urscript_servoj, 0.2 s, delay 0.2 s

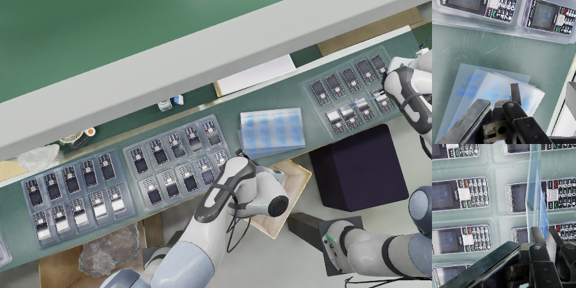R joints -4 16 -16 -111 5 126 -126, 575 -593 185, 0 -1 -100, -97 -23 0, 9. L joints -22 2 -30 -135 49 139 -27, 396 14 186, 50 14 -85, 74 43 51, 45. Camera 319 131 1272, 13 -2 -99, -14 -99 0
servoj([-0.0717, 0.2806, -0.2819, -1.9361, 0.0904, 2.2051, -2.2003]) # right
rq_move(230) # right
servoj([-0.3863, 0.0302, -0.5211, -2.3499, 0.8472, 2.4226, -0.4666]) # left
rq_move(124) # left

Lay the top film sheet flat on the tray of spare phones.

servoj([-0.0864, 0.5307, -0.2386, -1.7241, 0.1642, 2.2308, -2.2004]) # right
rq_move(255) # right
servoj([-0.5308, 0.2478, -0.5524, -2.1838, 1.1788, 2.2448, -0.6608]) # left
rq_move(128) # left
